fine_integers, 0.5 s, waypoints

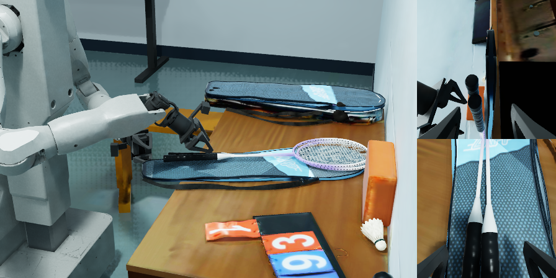R 706 -118 78, 70 29 -65, 39 -92 0, 77. L 504 -114 11, 67 -74 1, 0 -1 -100, 51. Camera 1167 -1697 881, -25 87 -43, 96 28 0
70625,-11759,7773,-26621,-5391,-12173,7653,50431,-11359,1069,-6979,17818,-18056,5093

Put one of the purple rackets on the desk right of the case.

71842,-10816,2656,-27095,-5427,-11560,7652,54762,-15764,826,-6999,17822,-17979,5102
